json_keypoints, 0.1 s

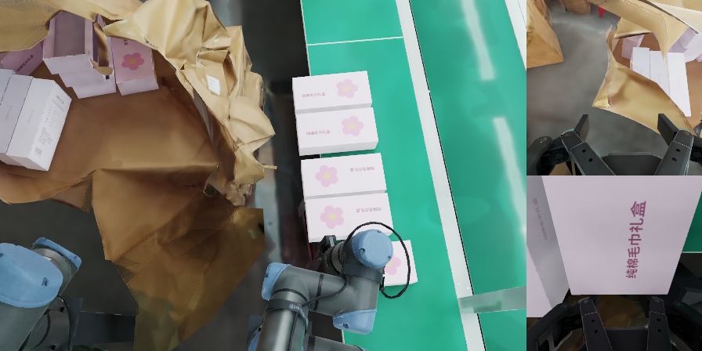R 207 -398 43, -4 26 -96, -98 -17 -1, 53. L 372 540 426, 48 3 -87, 3 -100 -2, 87. Camera 55 -333 1228, 31 9 -95, 10 -99 -6
{"right": {"points": [212.1, -429.6, 158.2, 243.2, -391.9, 42.7, 171.3, -404.6, 42.3]}, "left": {"points": [313.7, 536.2, 531.3, 373.2, 486.5, 425.2, 370.4, 593.6, 427.6]}}

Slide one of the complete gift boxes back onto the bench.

{"right": {"points": [214.9, -445.8, 158.4, 246.2, -408.2, 42.9, 174.3, -420.8, 42.3]}, "left": {"points": [313.7, 536.2, 531.4, 373.2, 486.4, 425.2, 370.4, 593.6, 427.7]}}
